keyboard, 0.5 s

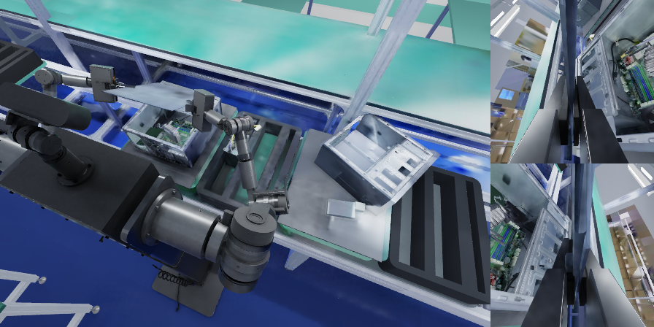R -243 708 751, -63 29 72, 17 -85 49, 2. L -519 715 854, 96 25 10, -17 85 -49, 2. Camera 1130, 0 85 53, 100 0 0

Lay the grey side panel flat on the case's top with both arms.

R> a4 f48 w6 i17 l7 x2 L> a3 f49 w7 i18 q1 l7 x2
